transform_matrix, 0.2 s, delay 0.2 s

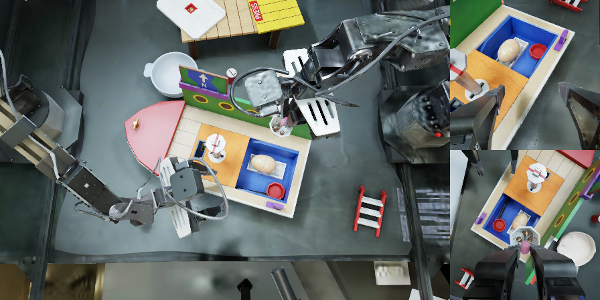R -74 -100 244, -8 23 -97, 97 26 -2, 10. L -178 31 114, 26 -81 -53, -95 -31 0, 62. Camera -313 20 825, 30 -1 -95, 0 -100 1
right matrix: -0.249 0.965 -0.082 -0.074 0.938 0.261 0.229 -0.100 0.242 -0.020 -0.970 0.244; gripper: 0.010
left matrix: 0.167 -0.951 0.260 -0.178 -0.505 -0.309 -0.806 0.031 0.847 0.003 -0.532 0.114; gripper: 0.062

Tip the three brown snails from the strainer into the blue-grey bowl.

right matrix: -0.156 0.985 -0.081 -0.016 0.925 0.174 0.339 -0.100 0.348 -0.022 -0.937 0.256; gripper: 0.000
left matrix: 0.165 -0.951 0.261 -0.178 -0.506 -0.308 -0.806 0.031 0.847 0.001 -0.532 0.114; gripper: 0.063
